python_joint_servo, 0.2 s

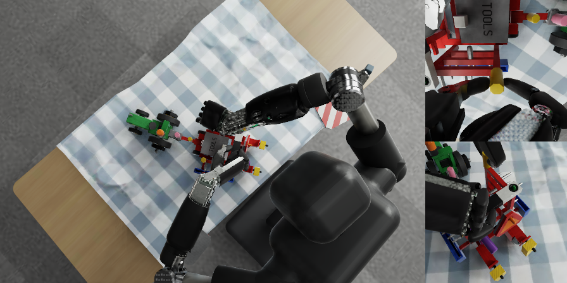R joints -150 -34 128 -87 -53 40 18, 399 4 187, 7 -11 -99, 86 51 0, 15, tips 18 32 143, 0 72 138, -2 40 81, -17 39 79, -33 39 78. L joints -71 51 -51 -111 -104 -28 28, 295 9 182, 36 -63 -69, -87 -50 0, 21, tips 5 30 145, 20 76 136, 14 40 79, 28 40 75, 44 41 72. Camera 292 112 1104, 7 -7 -99, -70 -72 0
right.servo_j([-2.610, -0.588, 2.226, -1.520, -0.925, 0.693, 0.311])
right.gripper.move(0.015)
right.move_thumb(0.018, 0.032, 0.143)
right.move_index(0.000, 0.072, 0.138)
right.move_middle(-0.002, 0.040, 0.081)
right.move_ring(-0.017, 0.039, 0.079)
right.move_little(-0.033, 0.039, 0.078)
left.servo_j([-1.242, 0.894, -0.897, -1.930, -1.814, -0.493, 0.484])
left.gripper.move(0.021)
left.move_thumb(0.005, 0.030, 0.145)
left.move_index(0.020, 0.076, 0.136)
left.move_middle(0.014, 0.040, 0.079)
left.move_ring(0.028, 0.040, 0.075)
left.move_little(0.044, 0.041, 0.072)

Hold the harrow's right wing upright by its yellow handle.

right.gripper.move(0.000)
right.move_thumb(0.018, 0.031, 0.144)
right.move_index(0.000, 0.072, 0.137)
left.servo_j([-1.249, 0.884, -0.906, -1.917, -1.809, -0.508, 0.481])
left.gripper.move(0.002)
left.move_thumb(0.005, 0.029, 0.145)
